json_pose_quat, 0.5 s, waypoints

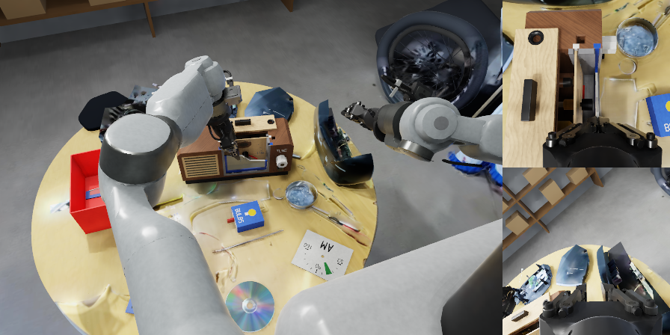R 543 -251 256, 78 -3 -62, -41 -78 -47, 23. L 624 15 100, -6 -27 -96, -98 22 0, 4. Camera -6 195 891, 58 -20 -79, -33 -94 0
{"right": {"position": [0.543, -0.251, 0.256], "rotation": [0.130, -0.847, 0.304, -0.415], "gripper": 0.023}, "left": {"position": [0.624, 0.015, 0.100], "rotation": [0.109, 0.620, -0.772, 0.086], "gripper": 0.004}}

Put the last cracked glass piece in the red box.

{"right": {"gripper": 0.024}, "left": {"position": [0.624, 0.015, 0.119], "gripper": 0.000}}
